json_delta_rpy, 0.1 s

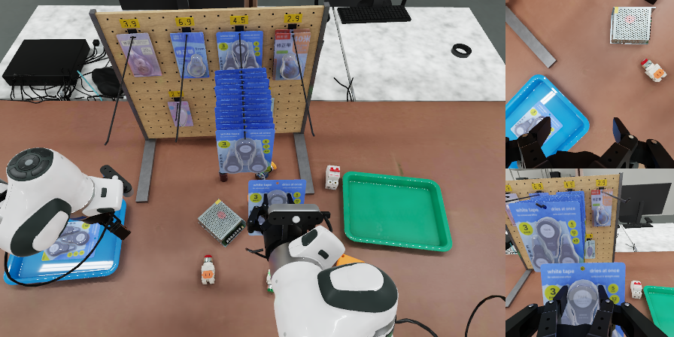R 334 -57 368, 90 4 -43, 3 -100 -2, 47. L 337 352 228, 12 -3 -99, -64 -77 -5, 89. Camera -4 -2 1010, 55 0 -84, 0 -100 0

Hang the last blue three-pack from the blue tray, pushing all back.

{"right": {"position": {"x": -0.5, "y": 13.8, "z": 10.1}, "rotation": {"roll": -0.1, "pitch": -2.5, "yaw": 0.4}, "grip": 0.08}, "left": {"position": {"x": 5.3, "y": 21.2, "z": -13.8}, "rotation": {"roll": 0.6, "pitch": 0.4, "yaw": -5.0}, "grip": 1.00}}
